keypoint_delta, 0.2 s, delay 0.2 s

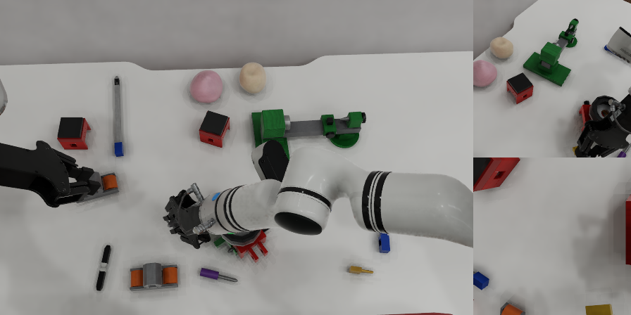R -100 737 249, -54 82 19, 44 47 -76, 18. L -193 558 245, 57 80 18, 51 -17 -84, 18. Camera 796, 0 90 45, 100 0 0

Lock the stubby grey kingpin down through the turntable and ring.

R508489495504505493492491525 L546471514499503471496511478
